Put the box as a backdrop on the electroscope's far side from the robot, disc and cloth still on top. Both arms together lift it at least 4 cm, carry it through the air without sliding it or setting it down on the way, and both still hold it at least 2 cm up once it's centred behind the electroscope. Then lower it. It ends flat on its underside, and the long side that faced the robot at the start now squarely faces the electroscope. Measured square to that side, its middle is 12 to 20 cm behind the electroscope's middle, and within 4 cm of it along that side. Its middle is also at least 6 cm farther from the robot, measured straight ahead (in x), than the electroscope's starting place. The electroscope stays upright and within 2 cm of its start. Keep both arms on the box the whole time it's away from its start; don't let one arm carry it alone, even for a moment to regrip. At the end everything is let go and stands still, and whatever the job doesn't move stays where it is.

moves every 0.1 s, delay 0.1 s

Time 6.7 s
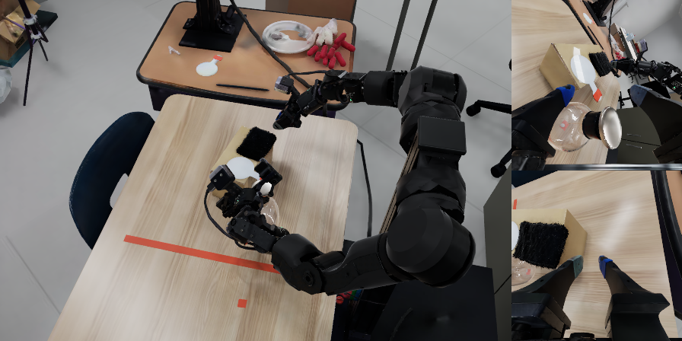C551 R514748488432573501526523594024e585683455 L497731436506534594567429522092e531694350

hold
hold
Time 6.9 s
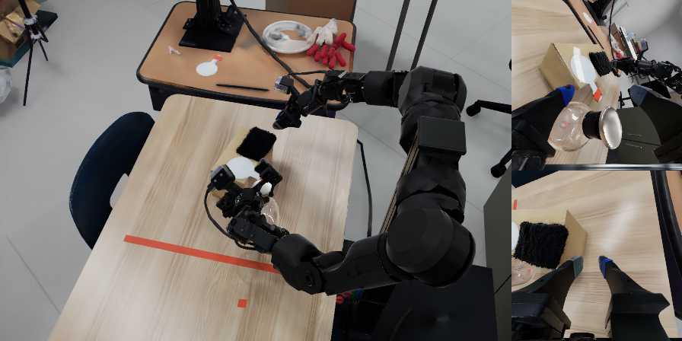C551 R514748488431573501526523594024e585683455 L497731436506534594567429522092e531694350

hold
R496502497501501503500 L499502501499499500500
R491504494502501505500 L498505502499497500500
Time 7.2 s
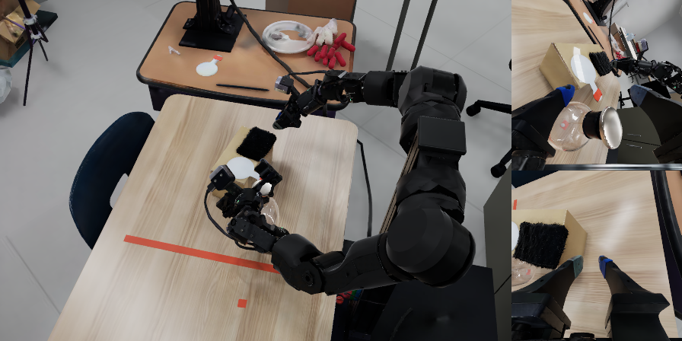C551 R513748489431572502527523593024e585683455 L497731436505534594567429522092e531694350

R489506488502500504500 L498507503499497500500
R489506485502500503500 L500509504499498500500
